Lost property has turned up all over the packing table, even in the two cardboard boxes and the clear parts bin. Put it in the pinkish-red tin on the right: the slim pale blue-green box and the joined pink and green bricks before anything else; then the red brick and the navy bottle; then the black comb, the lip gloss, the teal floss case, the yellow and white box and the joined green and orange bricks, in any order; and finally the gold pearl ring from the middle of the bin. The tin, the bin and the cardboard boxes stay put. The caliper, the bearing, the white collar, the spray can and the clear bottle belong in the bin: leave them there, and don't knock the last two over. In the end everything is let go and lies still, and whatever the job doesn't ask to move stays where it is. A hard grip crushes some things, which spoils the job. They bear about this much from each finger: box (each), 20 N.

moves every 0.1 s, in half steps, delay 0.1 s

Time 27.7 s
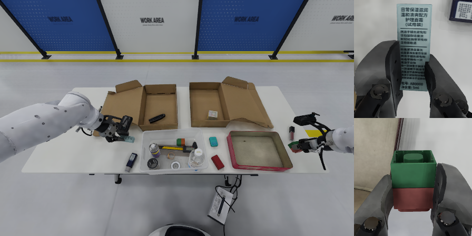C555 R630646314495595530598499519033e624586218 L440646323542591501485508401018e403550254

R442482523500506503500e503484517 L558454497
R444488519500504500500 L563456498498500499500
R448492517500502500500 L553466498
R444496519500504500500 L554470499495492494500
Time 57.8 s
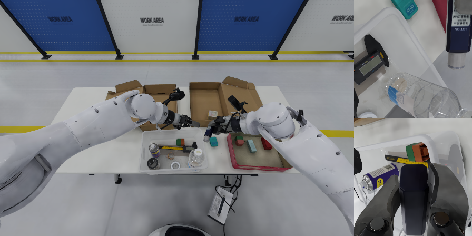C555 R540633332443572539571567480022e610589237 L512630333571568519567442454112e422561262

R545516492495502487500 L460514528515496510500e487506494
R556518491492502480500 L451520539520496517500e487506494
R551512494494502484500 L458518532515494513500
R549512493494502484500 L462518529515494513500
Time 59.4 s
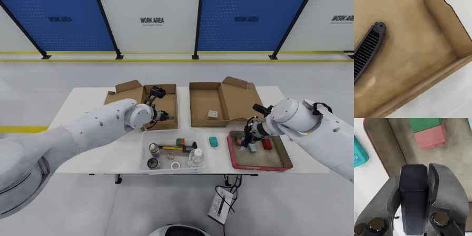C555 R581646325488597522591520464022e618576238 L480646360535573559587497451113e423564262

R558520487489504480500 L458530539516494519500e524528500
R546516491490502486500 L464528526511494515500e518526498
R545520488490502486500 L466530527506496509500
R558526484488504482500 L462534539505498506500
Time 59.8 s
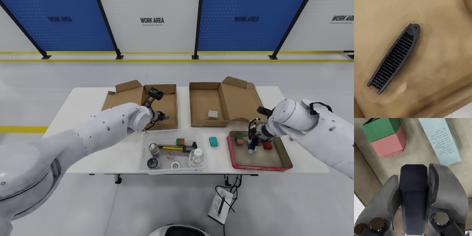C555 R590650323499599516592507462022e618574240 L474650367527571565588509454113e427568262

R544522487490504486500 L465530529504498505500
R538524488495502494500 L477514511
R536528487 L494504501
R540528485 L500502500
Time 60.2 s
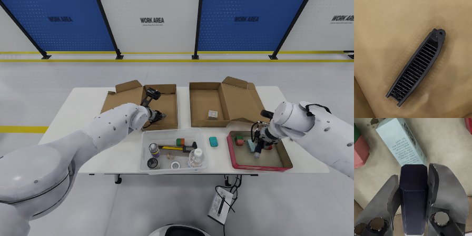C555 R599655320506599512592499461022e618574240 L470654370524570567589512455113e431571262

R531524488
R521522491
R519522491
R515518493
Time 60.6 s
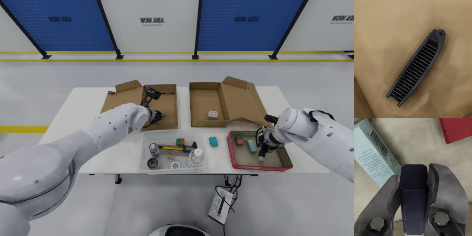C555 R604660318506599511592499461022e619575238 L470654370525570567589512455113e432571262

R511512495
R508510496
R507512497
R507514497
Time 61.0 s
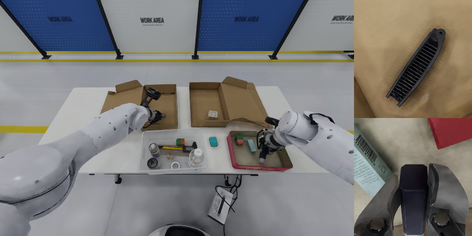C555 R605662317506599511592499461022e619576237 L470654370525570567589512455113e432571262

R505514496
R501508498500500500514
R499502502500500500510
R499500502500500500506
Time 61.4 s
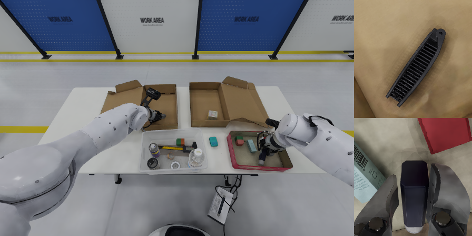C555 R606664316506599511592499460032e619577236 L470654370525570567589512455113e432571262

hold
hold
hold
R509476504
R519452508
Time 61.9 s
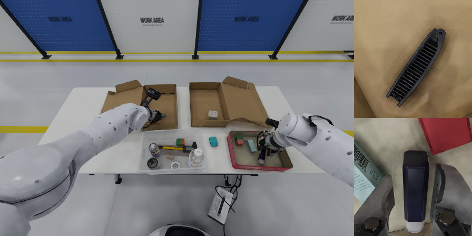C555 R606663316506599510592499460032e620576236 L470654370525570567588512455113e432571262

R544438524509498494507
R560440533515496486507
R566456535517496483505
R562470537519496484500
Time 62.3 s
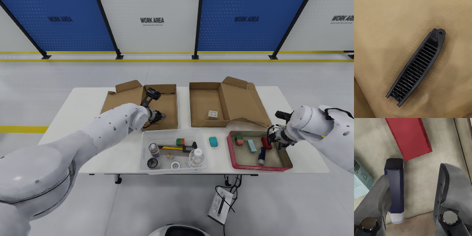C555 R617652323514597519592495462038e623572235 L470654370525570567588512455113e432571262

R539486521511498491500
R541490522511500491500
R556490532518500488500
R547494521513502492500
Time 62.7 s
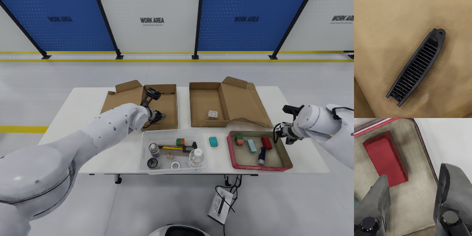C555 R627649329521593530592491463038e624571234 L470654370525570567588512455113e432571262

R548500519513502492500
R556502532517502490500
R545502520510504493500
R543506518512504494500
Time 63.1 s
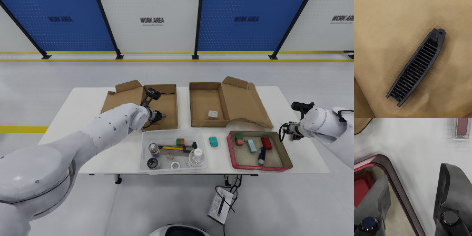C555 R636649333527589538591489460038e624572233 L470654370525570567588512455113e432571262

R552508530520502492500
R544510517515504493500
R539512511511504495500
R538510519512502496500
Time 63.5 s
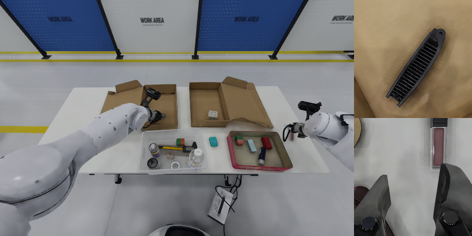C555 R645650338531582547590490458038e623574233 L470654370525570567588512455113e432571262

R544512514510504497500
R525508506506504499500
R520506507e489514505
R521508508
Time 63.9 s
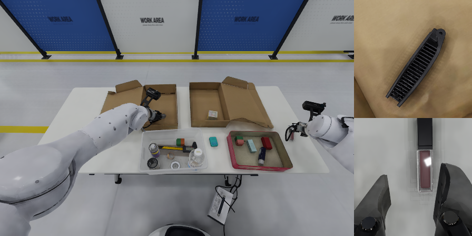C555 R651651341534579551590490457038e622575234 L470654370525570567588512455113e432571262

R521510505
R520506502
R517502507
R515502506
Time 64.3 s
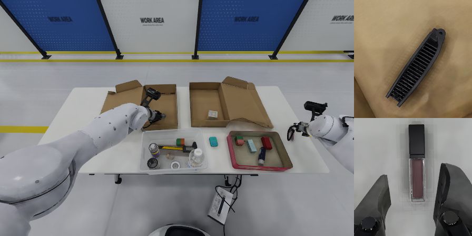C555 R654653342533580551589490456038e620577236 L470654370525570567588512455113e432571262

R515502506
R515504506
R510502503
R506502499
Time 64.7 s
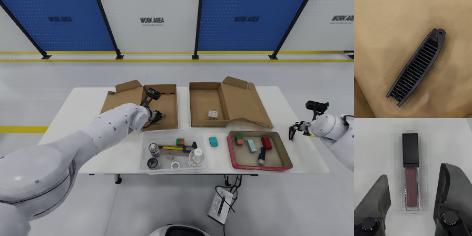C555 R657653343533580551589491456038e618577238 L470654370525570567588512455113e432571262

hold
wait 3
L500520500503496502500
L499538502505494503500
L500534497
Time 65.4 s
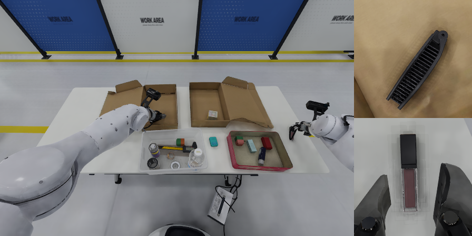C555 R657653343533579551589491456038e618577238 L470657371523569569589514457113e434573262

L496528499
L496526502
L498526499
L496520499
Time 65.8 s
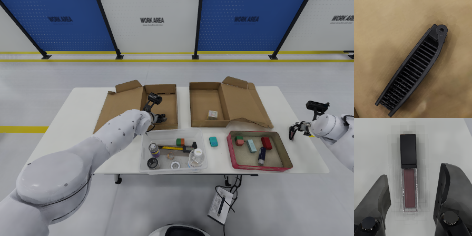C555 R657653343533579551589491456038e618577238 L470663370522569569589514457113e440577260

L494518501
L497514500
L496510495496498502500
L494508491493498503500
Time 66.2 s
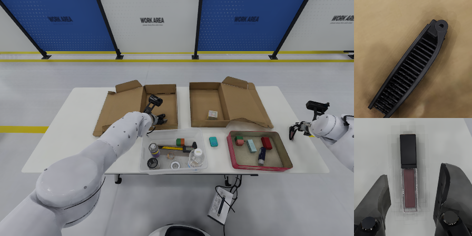C555 R657653343533579551589491456038e618577238 L470665370522570568589514457113e445580260

L499508492493500500500
L497504493493498500500
L497506490491498499500
L500502493494500498500
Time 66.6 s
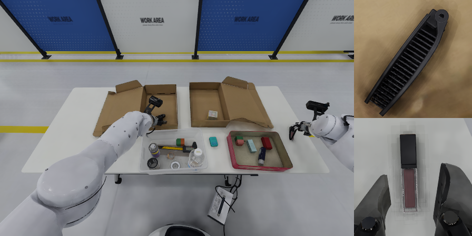C555 R657653343533579551589491456038e618577238 L470667368522574564589512456113e445579260

hold
hold
hold
hold
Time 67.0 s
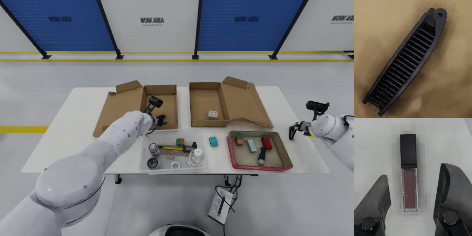C555 R657653343533579551589491456038e618577238 L470667367522574563589511456113e445579260

hold
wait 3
R500522500
R500540500 L497500500
R498542499
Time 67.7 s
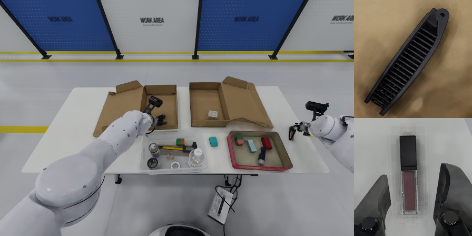C555 R657657343533579551590491456038e616578239 L470667368522574563589511457113e445579260

R501534498 L499500502500500500494
R503528500 L500500500500500500494
R503524500 L503502500500500500488
R503518500500498497500 L501502498500500500488
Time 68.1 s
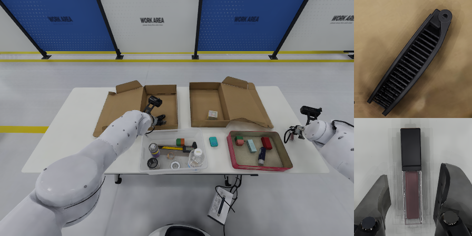C555 R657663343533580551589491456038e611580243 L469667368522574564589511457105e445579260

R503512500 L500500500500500500488
R500510500 L500500500500500500488
R499512502 L500500500500500500488
R499514502 L500500500500500500488
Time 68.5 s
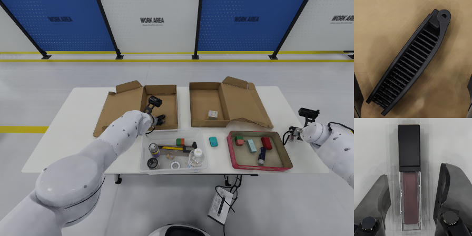C555 R657666343533579551590490457038e608581245 L469667368522574564590511457088e445579260

R500510500 L500502500500500500488
R503504500500502500494 L500502500500500500488
R502502501500500500494 L501502498500500500488
R498500503500500500488 L504502498500500500488
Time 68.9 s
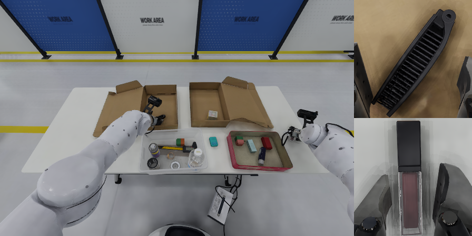C555 R657668342533579551590490457034e606581247 L469667368522574564590511457071e445579260

R500498503500500500488 L500500500500500500488
R500498503500500500488 L497498500500500500488
R499498502500500500488 L500498500500500500488
R499498502500500500488 L499498502500500500488
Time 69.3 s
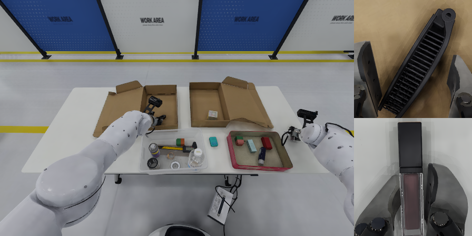C555 R657668343533579551590490457018e605581247 L470667367522574564590511457054e445579260

R500500500500500500490 L499498502500500500488
R501500498500500500494 L500500500500500500488
R499500502500500500494 L501500498500500500488
R500500500500500500494 L497500500500500500488
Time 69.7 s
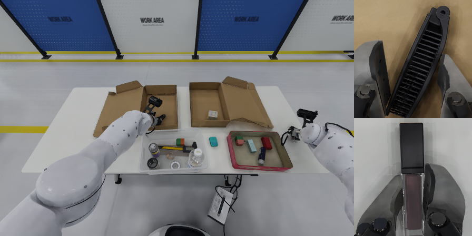C555 R657668343533579551590490457017e605581247 L470667368522574564590511457037e445579260

R500500500500500500504 L499500502500500500488
L500500500500500500488
L502502497500500500488
L498500499500500500488
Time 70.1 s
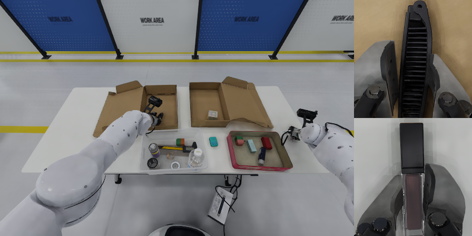C555 R657668343533579551590490457017e605581247 L470667368522574564590511457025e445579260

L500500500500500500494
L500500500500500500494
L502502501500500500494
L503500500500500500504
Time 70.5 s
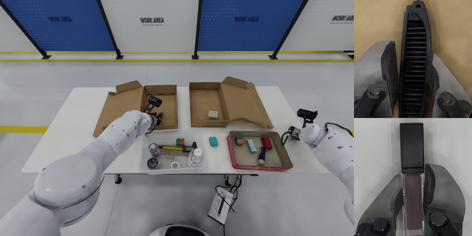C555 R657668343533579551590490457017e605581247 L469667368522574564590511457024e444579260

hold
hold
hold
hold
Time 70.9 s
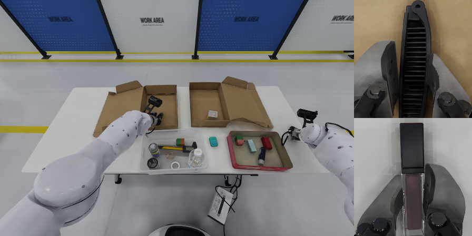C555 R657668343533579551590490457017e606581247 L469667368522574564590511457024e444579260

hold
hold
R489482495
R480462491498496499500
R455444488496486499500 L507482500
